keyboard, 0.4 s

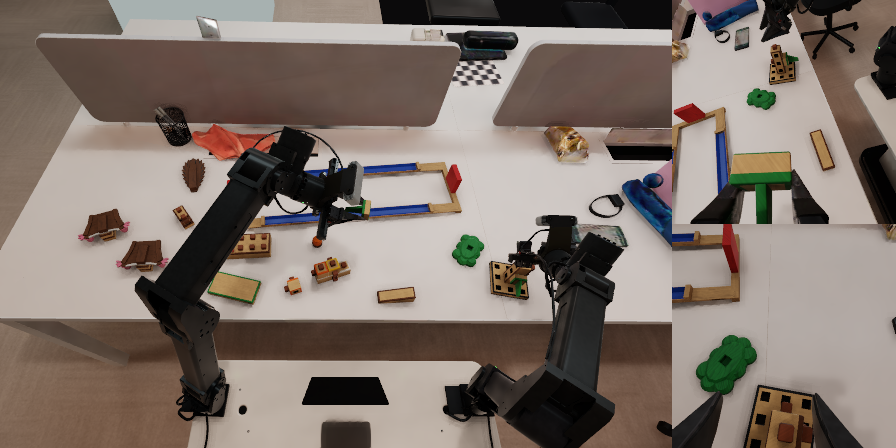R 482 735 408, 4 63 77, 100 -2 -3, 53. L 61 595 406, 85 52 -3, -14 18 -97, 31. Camera 915, 2 85 53, 100 -2 0

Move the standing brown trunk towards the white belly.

R> d2 f13 s45 k4 e4 j1 L> x31
